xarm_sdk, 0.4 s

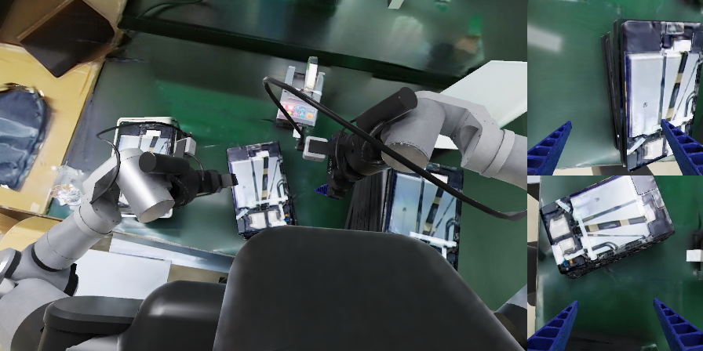R 322 -91 196, -4 43 -90, 99 -8 -8, 85. L 285 156 126, 24 -32 -92, 19 -91 37, 103. Camera 134 27 895, 24 2 -97, 7 -100 0
right.set_servo_cartesian([322.0, -91.1, 196.0, -174.9, -25.1, 83.0])
right.set_gripper_position(698)
left.set_servo_cartesian([285.2, 156.5, 125.6, 158.2, -9.1, 15.1])
left.set_gripper_position(849)

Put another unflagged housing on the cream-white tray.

right.set_servo_cartesian([325.6, -68.9, 160.8, -177.6, -24.7, 93.8])
right.set_gripper_position(794)
left.set_servo_cartesian([285.4, 156.4, 125.7, 158.2, -9.1, 15.1])
left.set_gripper_position(850)
